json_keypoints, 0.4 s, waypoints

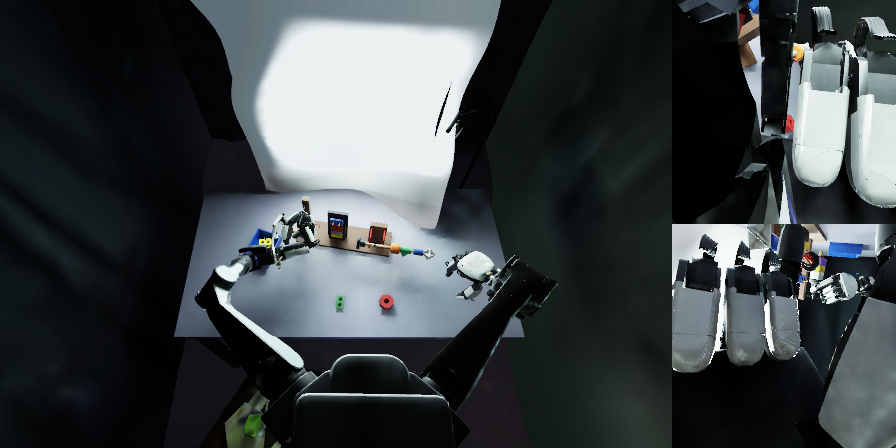R 343 -306 120, -23 71 -66, -91 -41 -12, 56, tips 42 117 75, 45 35 81, 22 79 11, 36 77 -2, 48 77 -19. L 531 194 180, 99 -16 1, -16 -99 -1, 24, tips 20 -98 80, 21 -47 81, 16 -73 18, 32 -72 8, 49 -71 -4. Camera -127 50 1248, 51 3 -86, 6 -100 0
{"right": {"points": [370.8, -391.6, 200.0, 377.3, -290.9, 124.8, 308.6, -321.8, 115.8], "thumb": [41.5, 116.9, 74.6], "index": [45.2, 35.1, 81.4], "middle": [22.5, 78.7, 10.9], "ring": [35.7, 77.5, -2.4], "little": [47.5, 76.5, -19.0]}, "left": {"points": [412.5, 212.5, 179.0, 527.5, 171.8, 179.6, 534.5, 215.7, 180.0], "thumb": [19.8, -97.6, 80.3], "index": [20.7, -46.5, 81.4], "middle": [15.6, -73.1, 17.9], "ring": [32.0, -72.2, 7.6], "little": [48.7, -71.3, -3.6]}}

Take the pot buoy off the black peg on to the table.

{"right": {"points": [370.9, -391.5, 200.0, 379.4, -290.0, 125.1, 306.9, -322.6, 115.4], "thumb": [41.6, 116.1, 74.5]}, "left": {"points": [319.8, 224.4, 195.7, 435.1, 188.1, 197.1, 440.4, 216.8, 198.8]}}
